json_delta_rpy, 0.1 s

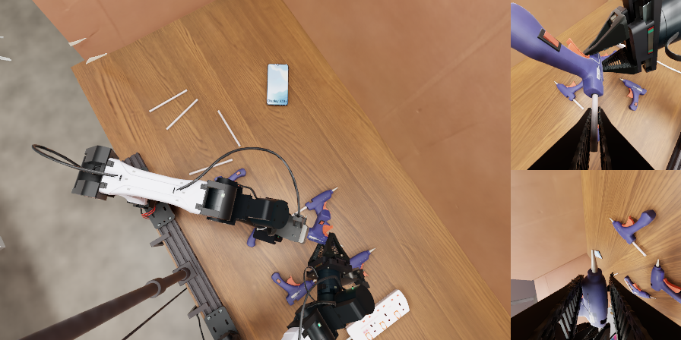R 374 -133 191, 55 69 -47, -57 -11 -82, 30. L 306 -55 214, 44 -53 -72, -76 -65 1, 6. Camera 218 -18 999, 11 17 -98, 85 -52 1

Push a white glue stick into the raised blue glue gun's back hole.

{"right": {"position": {"x": 0.0, "y": -0.4, "z": 0.1}, "grip": 0.00}, "left": {"position": {"x": -0.3, "y": -0.8, "z": -0.1}, "grip": 0.03}}
